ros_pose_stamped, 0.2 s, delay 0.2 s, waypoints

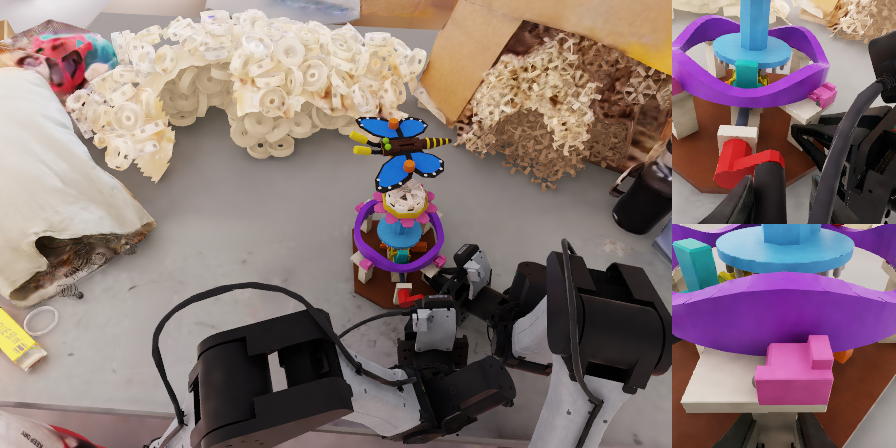R 405 -132 34, 58 78 -24, 81 -59 1, 16. L 301 -111 82, 97 9 -24, 12 -98 13, 30. Camera -66 -12 752, 62 8 -78, 13 -99 0
right_pose: {position: {x: 0.4049, y: -0.1321, z: 0.0338}, orientation: {x: -0.701, y: -0.356, z: -0.553, w: 0.277}}
right_gripper: {position: 0.0161}
left_pose: {position: {x: 0.3007, y: -0.1114, z: 0.0819}, orientation: {x: 0.784, y: 0.087, z: 0.615, w: 0.013}}
left_gripper: {position: 0.0298}

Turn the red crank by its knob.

right_pose: {position: {x: 0.4023, y: -0.1299, z: 0.0343}, orientation: {x: -0.697, y: -0.361, z: -0.549, w: 0.287}}
right_gripper: {position: 0.0108}
left_pose: {position: {x: 0.2989, y: -0.1066, z: 0.0755}, orientation: {x: 0.789, y: 0.070, z: 0.610, w: -0.014}}
left_gripper: {position: 0.0307}
